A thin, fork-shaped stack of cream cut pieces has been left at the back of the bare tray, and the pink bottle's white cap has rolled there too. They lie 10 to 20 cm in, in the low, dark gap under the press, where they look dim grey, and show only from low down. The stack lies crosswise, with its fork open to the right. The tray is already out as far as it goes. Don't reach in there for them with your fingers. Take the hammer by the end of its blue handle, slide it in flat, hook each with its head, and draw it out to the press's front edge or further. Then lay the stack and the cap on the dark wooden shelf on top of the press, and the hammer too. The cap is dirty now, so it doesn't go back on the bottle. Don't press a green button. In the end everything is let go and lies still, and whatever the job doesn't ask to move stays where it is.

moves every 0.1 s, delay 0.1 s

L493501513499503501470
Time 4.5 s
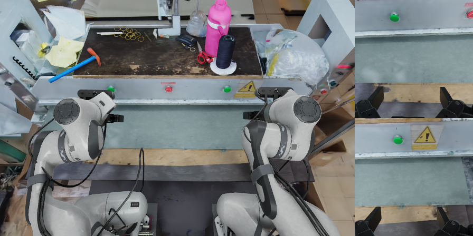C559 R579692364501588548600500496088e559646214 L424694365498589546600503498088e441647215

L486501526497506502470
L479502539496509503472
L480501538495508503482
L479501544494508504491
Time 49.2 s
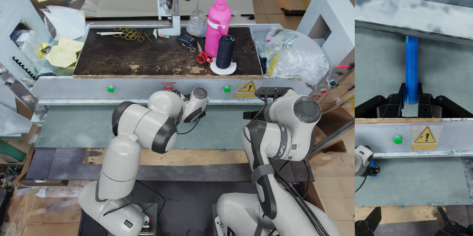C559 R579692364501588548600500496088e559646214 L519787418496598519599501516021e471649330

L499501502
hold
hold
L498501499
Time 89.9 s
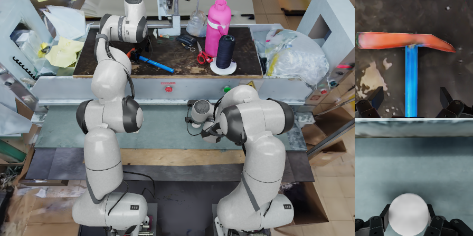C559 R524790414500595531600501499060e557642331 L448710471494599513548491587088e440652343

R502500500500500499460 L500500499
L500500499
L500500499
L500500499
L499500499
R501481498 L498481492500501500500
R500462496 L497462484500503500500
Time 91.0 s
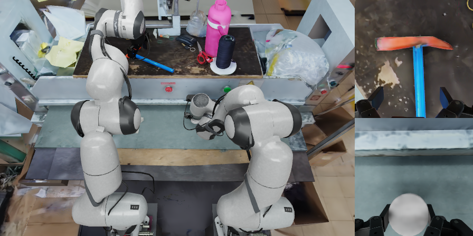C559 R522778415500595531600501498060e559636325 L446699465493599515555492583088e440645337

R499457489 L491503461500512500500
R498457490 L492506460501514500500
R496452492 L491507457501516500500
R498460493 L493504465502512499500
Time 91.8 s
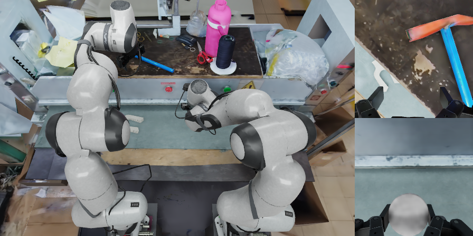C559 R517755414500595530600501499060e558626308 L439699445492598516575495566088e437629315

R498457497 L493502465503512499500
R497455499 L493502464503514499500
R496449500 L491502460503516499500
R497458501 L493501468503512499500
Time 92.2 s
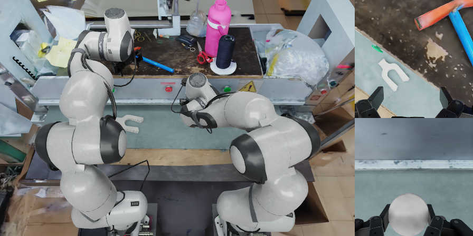C559 R516744414500595530600500499060e556623300 L436700435493598517583496556088e437624304

R497455501 L491503468503512499500
R496454501 L490506467503513499500
R494449502 L489509465503515499500
R495458502 L491508472503512499500
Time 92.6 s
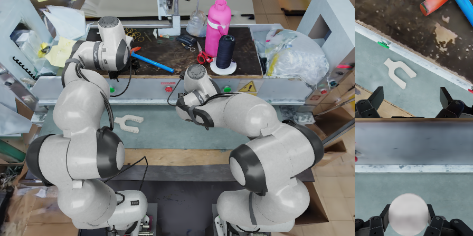C559 R514732414500595530600500499060e555622294 L433701426494598518590497544088e438621295

R494456502 L489514475504512499500
R492455501 L488521476504513499500
R491450502 L485528475504515499500
R492459502 L489523481503511499500
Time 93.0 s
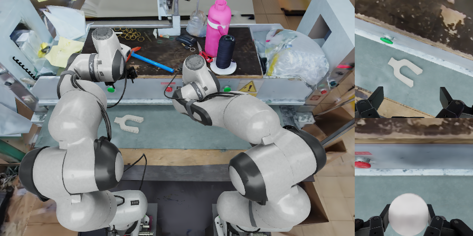C559 R512721414501595530600499499060e554621289 L429705418495598520595498531088e438620287

R492459507 L489527486503510499500
R491459513 L489531492504509499500
R489456519 L488538495504510498500
R491465517 L491530497503507498500
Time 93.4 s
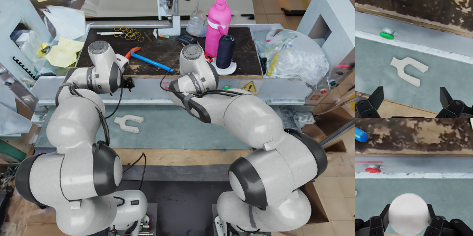C559 R510709416501595531600499499060e553621287 L425714414496598521598499521088e438620284

R490475528 L490533499503507498500
R489485538 L489535503503508498500
R489490549 L488542504503509498500
R492494544 L490534505502506498500
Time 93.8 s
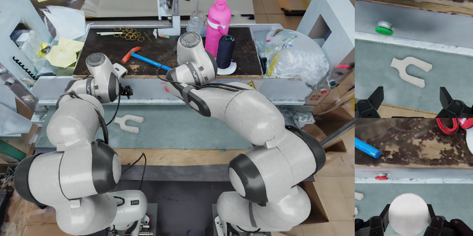C559 R508701421501595531600499500060e554621290 L422724411498597523599499512088e437620285

R492498548 L489537505502506499500
R491500551 L489538506503507499500
R490500556501503500490 L487543506503508499500
R491500547501504500490 L489535505502506499500
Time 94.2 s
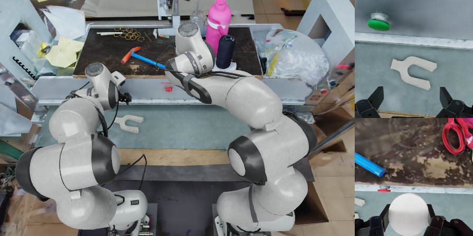C559 R505700432500595530600500502060e555624302 L418735411500597523600499505088e435620290

R492501550501504500490 L487536505502506499500
R493501553501504500490 L487538506503507499500
R493500558502504500490 L485543506503508499500
R495500548502504500490 L487535505503506500500
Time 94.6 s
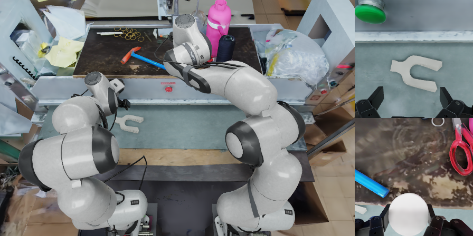C559 R503701443499596529600500502060e555630315 L415746411502597524600498497088e434622296

R495505547502505500490 L486537505502506500500
R496508546502505499490 L486539506502507500500
R496509546502504499490 L485541506503507500500
R497507540502504499490 L486535505502506500500
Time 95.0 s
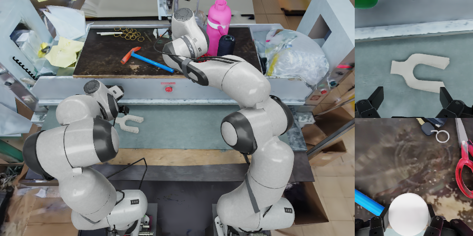C559 R501703453498596529600501502060e554637325 L412757410504597525599499489088e432624304

R499509532502504499490 L488533505502505500500
R501510524503504498490 L490528506502504500500
R502509519503504498490 L491524508503504500500
R503507516503504498490 L492521508503503500500
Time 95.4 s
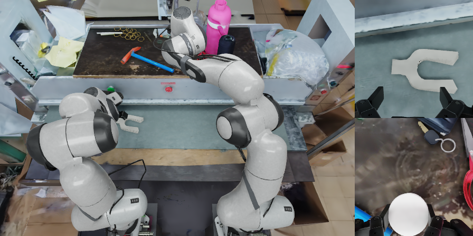C559 R499706459498596528600502502060e553643332 L408766409505597525599499484088e430627310

R503505515503504498490 L493518509502503500500
R504504514503504498490 L493515509
R504504514504504497490 L494513510
R504504513504504497490 L494512510502501500500
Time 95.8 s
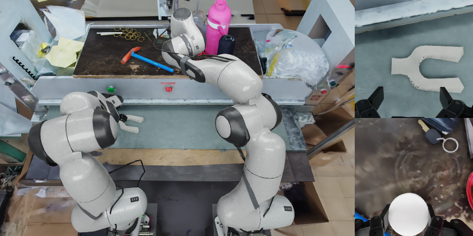C559 R499709460498596528600502502060e552644333 L407771409506597525598499480088e428629314

R503504513504504498490 L494512510
R502504513504504498490 L494512510502501500500
R503503514504504498490 L495510510
R503501514504504498490 L496507509
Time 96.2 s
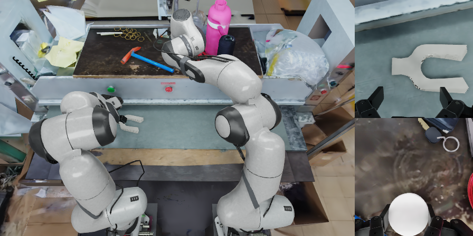C559 R499710461498596527600501502060e552645333 L406774409506597525598500478088e427630316

R503500513504504498490 L497504509
R503499513504504498490 L497503509
R503499512504504498490 L497502509
R503499512504504498490 L497502509
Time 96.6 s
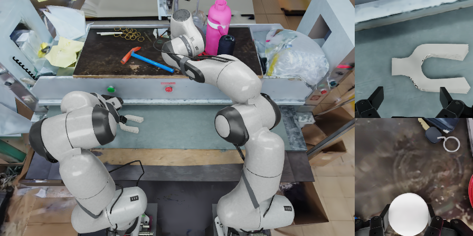C559 R499710461499596527600501501060e552645334 L406775409506597525597500478088e427630317

R501500510504503499490 L497503507
R500500508503502500490 L498503505
R499500506 L499502503
R500500503
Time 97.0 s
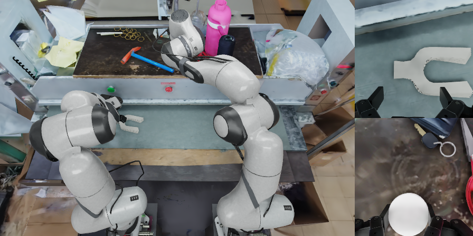C559 R500710463501595530600500499059e551646334 L405775411506596526598500478088e426631318

hold
hold
hold
hold
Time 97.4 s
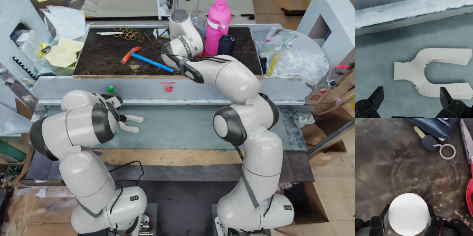C559 R500710464501595531600500498059e551646335 L405776411506596527598500478088e426632319

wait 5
R500500499500500500529 L500510506
R500500499500500500529 L499520513
R500500499500500500529 L498525516
R500500499500500500522 L498530517
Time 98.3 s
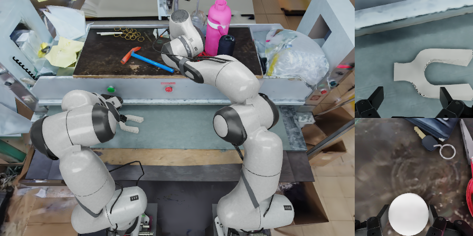C559 R500710464500595531600500498070e551646335 L405777412506596527598500478088e425632320

R500500499500500500513 L498530516
L498527515
L498522513
L499518511
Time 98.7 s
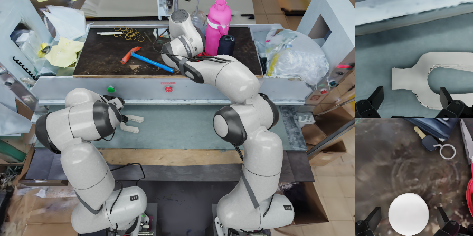C559 R500710464500595531600500498088e551646335 L405784415506596526598500478088e424637326

L499515509
L499514508
L499514507
L500514507
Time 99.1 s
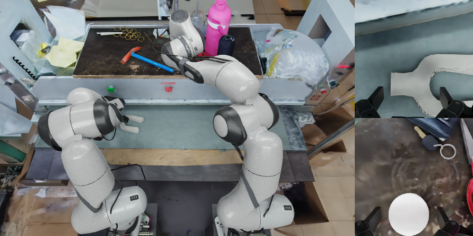C559 R500710464500595531600500498088e551646335 L405788417506596526598500478088e422640329

L500512506
L500510505
L499507505
L499505504
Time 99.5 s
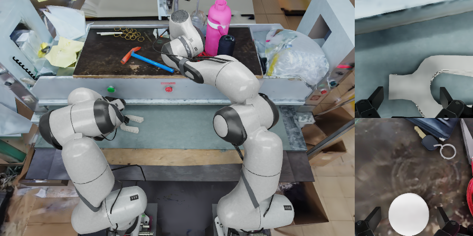C559 R500710464500595531600500498088e551646335 L405790418506596526598500478088e422641331

L499504504
L499504503
L499504503
L499503502
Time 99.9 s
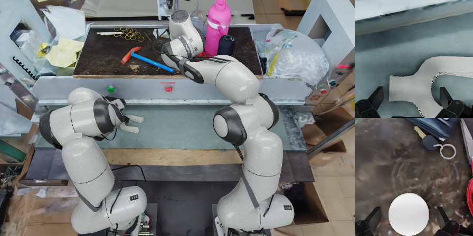C559 R500710464500595531600500498088e551646335 L405790418506596526598500478088e422642331

L500502501
hold
hold
hold
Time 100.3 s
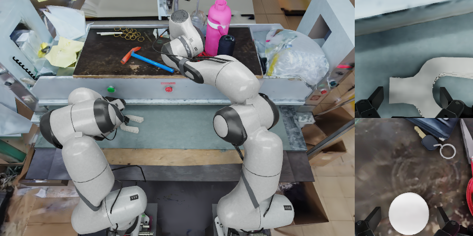C559 R500710464501595531600500498088e551646334 L405791419506596526598500478088e421643332

hold
L500499499500500500460
L500499499500500500460
L500499499500500500460
L500499499500500500460
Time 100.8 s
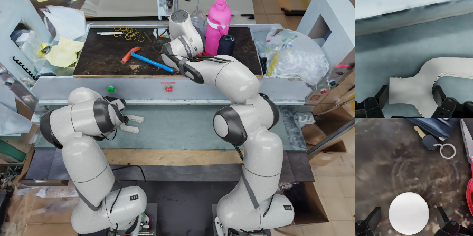C559 R500710464501595531600500498088e551646334 L405791419506596527598500478071e421643332

L500499499500500500460
L500499499500500500460
L500499499500500500460
L500500499500500500460
